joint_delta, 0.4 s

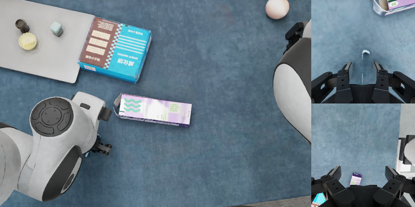R joints 0 -41 0 -155 -1 111 45, 317 -251 309, -3 -2 -100, -100 -2 3, 85. L joints 8 5 -17 -171 21 176 -45, 291 171 24, 0 -1 -100, -48 -88 1, 41. Camera 149 20 897, 26 -3 -97, -12 -99 0

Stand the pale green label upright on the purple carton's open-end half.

L491496510501515494487460
